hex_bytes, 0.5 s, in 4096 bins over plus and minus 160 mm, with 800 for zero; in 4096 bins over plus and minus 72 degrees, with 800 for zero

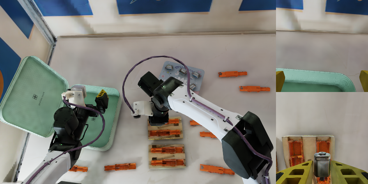R -12 791 286, -23 97 -2, -1 2 100, 19. L -244 690 364, 17 22 96, 98 -11 -15, 93. Camera 856, -8 89 46, 100 10 0

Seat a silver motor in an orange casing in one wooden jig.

7EC7F78678008017FCDB0800800800800800800000
